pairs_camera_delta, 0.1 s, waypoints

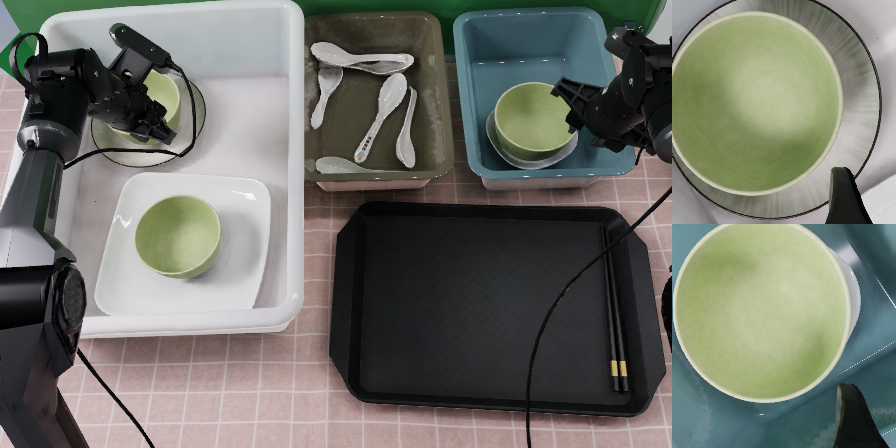R 334 -124 857, 4 12 99, 83 55 -10, 28. L -262 -147 901, 10 3 99, 83 55 -10, 29. Camera 882, -5 -43 -90

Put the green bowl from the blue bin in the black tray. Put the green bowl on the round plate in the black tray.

R: position x=+2 y=-6 z=+4 rotation rx=-0.5 ry=-0.2 rz=+1.2 grip=-1 | L: position x=+1 y=-6 z=+6 rotation rx=-1.2 ry=+0.1 rz=+1.5 grip=-1
